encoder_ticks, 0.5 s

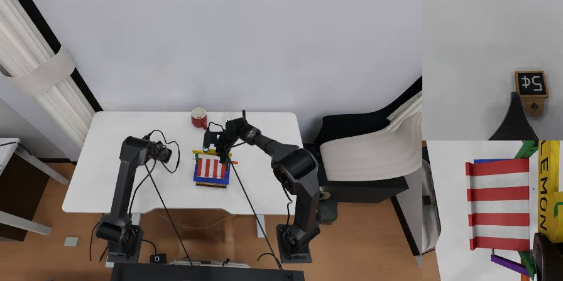R joints 32 112 -80 13 51 -58, 327 -39 235, 5 26 -97, 99 -10 3, 6. L joints -14 148 -72 -85 -48 23, 449 341 39, 48 61 -63, 79 -61 1, 48. Camera -135 -16 1090, 52 1 -85, 1 -100 -1
2415,3318,1137,2197,2633,1392,6,1887,3727,1224,1086,1501,2314,48

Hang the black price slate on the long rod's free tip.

2415,3318,1137,2197,2633,1392,0,1884,3739,1223,1080,1483,2316,48
